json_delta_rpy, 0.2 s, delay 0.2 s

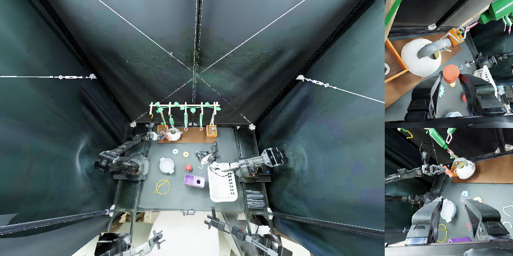R 74 -27 282, 60 72 -35, 39 -64 -66, 34. L 243 227 170, 33 -85 -41, -42 -52 74, 28. Camera -217 19 1254, 44 -1 -90, 2 -100 2

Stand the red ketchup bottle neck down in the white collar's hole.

{"right": {"grip": 0.57}, "left": {"position": {"x": 13.8, "y": 12.4, "z": -7.2}, "rotation": {"roll": 6.1, "pitch": -5.0, "yaw": -0.3}, "grip": 0.26}}
